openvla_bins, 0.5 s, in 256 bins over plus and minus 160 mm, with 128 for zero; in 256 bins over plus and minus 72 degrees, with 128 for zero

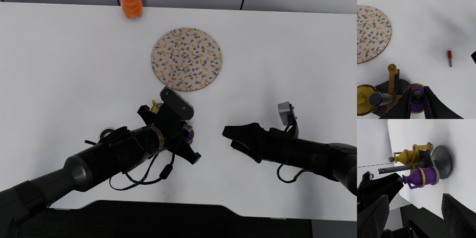R 121 41 747, -85 -19 50, 38 43 82, 60. L 12 19 758, 47 -15 87, 71 64 -28, 13. Camera 872, 0 -31 -95

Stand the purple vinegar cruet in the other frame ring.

128 128 128 128 128 128 155 127 130 128 131 131 127 0
